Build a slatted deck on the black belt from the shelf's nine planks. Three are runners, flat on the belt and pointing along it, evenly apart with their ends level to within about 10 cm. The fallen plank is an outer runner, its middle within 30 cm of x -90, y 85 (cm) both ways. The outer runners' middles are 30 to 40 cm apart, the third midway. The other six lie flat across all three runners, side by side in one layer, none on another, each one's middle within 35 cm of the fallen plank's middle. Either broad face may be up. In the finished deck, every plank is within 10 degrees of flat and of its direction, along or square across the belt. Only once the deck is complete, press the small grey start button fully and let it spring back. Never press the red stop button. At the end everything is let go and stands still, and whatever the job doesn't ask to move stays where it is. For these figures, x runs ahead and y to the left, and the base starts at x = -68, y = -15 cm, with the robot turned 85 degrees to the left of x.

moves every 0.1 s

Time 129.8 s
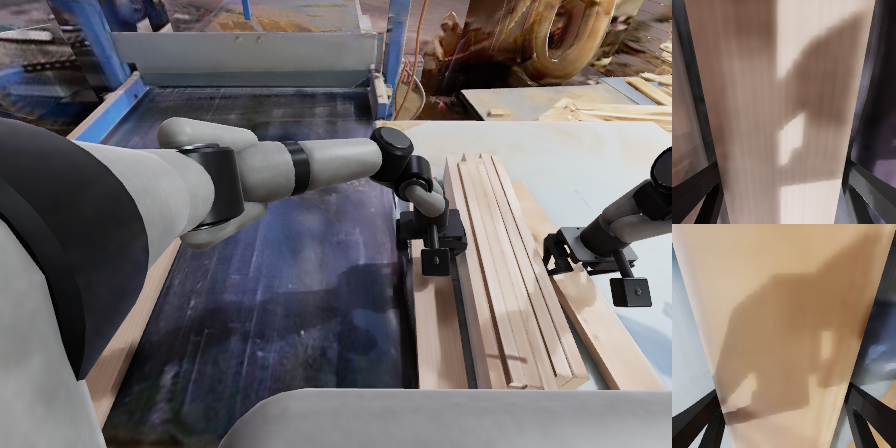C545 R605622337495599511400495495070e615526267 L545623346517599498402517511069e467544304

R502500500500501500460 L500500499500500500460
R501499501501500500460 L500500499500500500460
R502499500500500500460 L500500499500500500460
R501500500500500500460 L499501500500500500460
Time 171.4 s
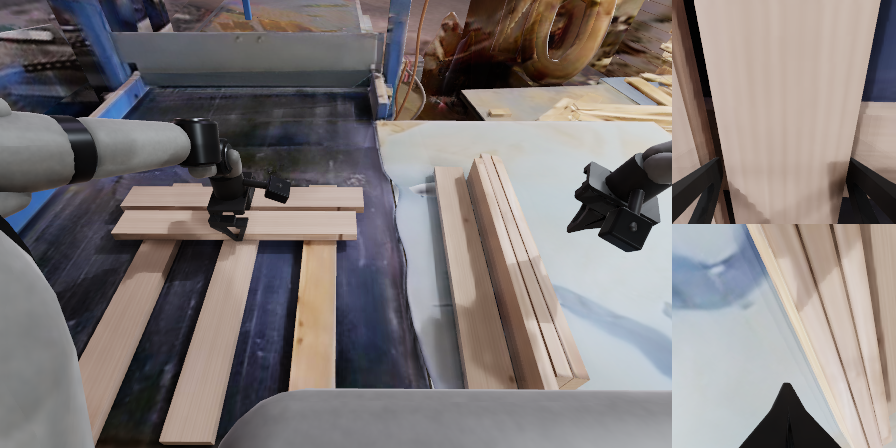C545 R597596340478596516417473548000e614511258 L451620366501600507500507400077e431526287

R509501498 L498502500
R507501498501501500500 L498502500
R507501499 L498502500
R509501498501501499500
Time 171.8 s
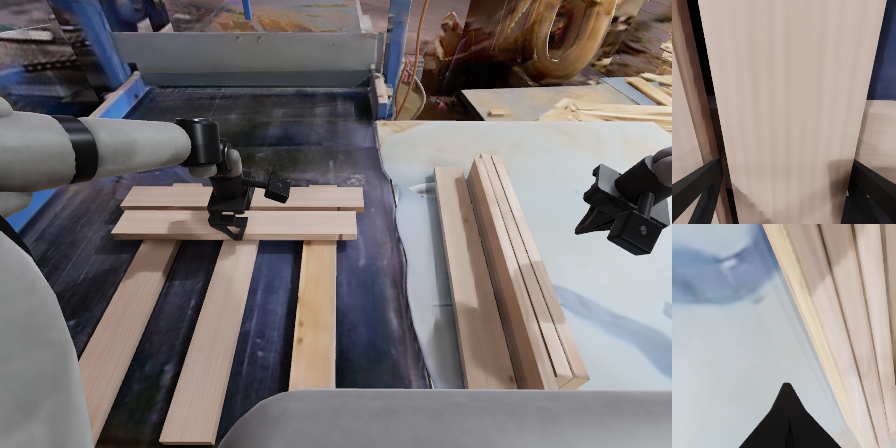C545 R600596339479596517417473549000e614511258 L451620366500600507500507400077e431526287

R509500498
R508500499
R506501499501501500500
R504501499
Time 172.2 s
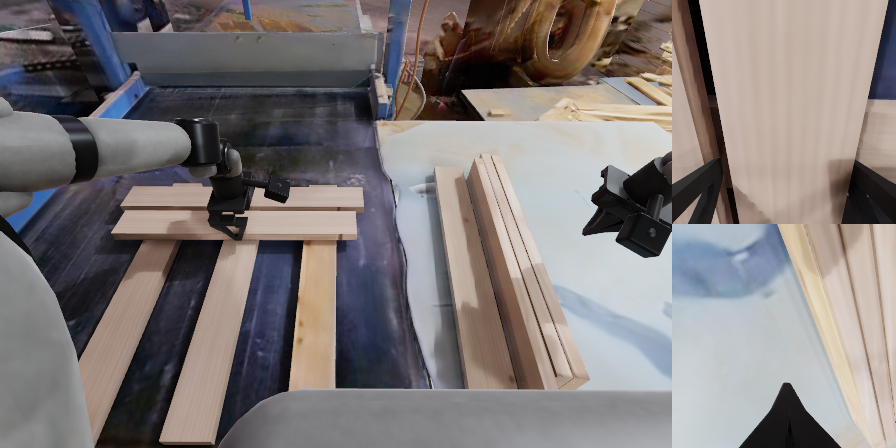C545 R602596339479596518417473549000e614511257 L451620367500600507500507400077e431526287

hold
hold
hold
hold
hold
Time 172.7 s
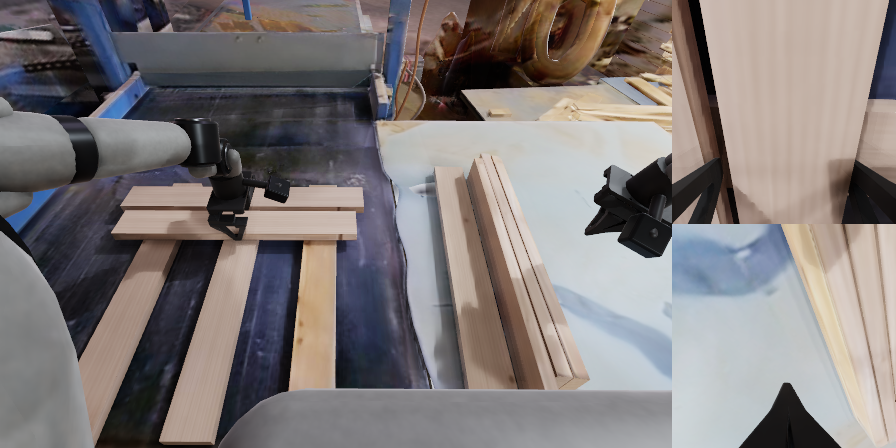C545 R603596339480596518417473550000e614511257 L451620367500600507500507400077e431526287

hold
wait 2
L501483499
L502466499
L515463499500506500500
